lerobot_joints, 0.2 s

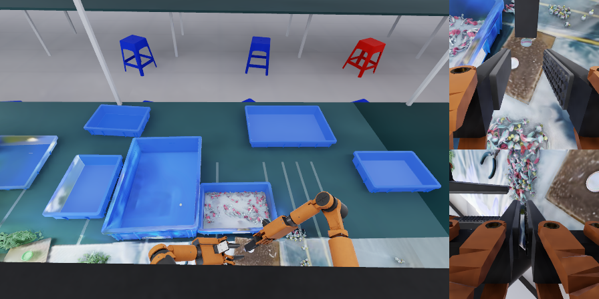R joints 111 -91 -83 -67 36 103 -20, 314 -108 147, -19 64 -75, 23 -71 -66, 4. L joints -76 -92 144 -99 -7 48 27, 299 -65 141, 23 -70 -67, -95 -31 0, 31. Torso joints 160. Base. Camera 52 -2 971, 67 -1 -74, 1 -100 2
{"right_j1.pos": 110.8, "right_j2.pos": -90.9, "right_j3.pos": -82.7, "right_j4.pos": -67.2, "right_j5.pos": 35.5, "right_j6.pos": 103.5, "right_j7.pos": -19.9, "right_grip.pos": 6, "left_j1.pos": -75.9, "left_j2.pos": -92.5, "left_j3.pos": 144.1, "left_j4.pos": -98.7, "left_j5.pos": -6.7, "left_j6.pos": 48.0, "left_j7.pos": 26.6, "left_grip.pos": 43, "t1.pos": 159.6, "forward.pos": 0.0, "left.pos": 0.0, "turn_left.pos": 0.0}

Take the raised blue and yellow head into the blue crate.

{"right_j1.pos": 110.6, "right_j2.pos": -91.1, "right_j3.pos": -82.9, "right_j4.pos": -67.7, "right_j5.pos": 35.4, "right_j6.pos": 103.6, "right_j7.pos": -19.6, "right_grip.pos": 0, "left_j1.pos": -75.9, "left_j2.pos": -92.5, "left_j3.pos": 144.1, "left_j4.pos": -98.7, "left_j5.pos": -6.7, "left_j6.pos": 48.0, "left_j7.pos": 26.6, "left_grip.pos": 42, "t1.pos": 159.6, "forward.pos": 0.0, "left.pos": 0.0, "turn_left.pos": 0.0}
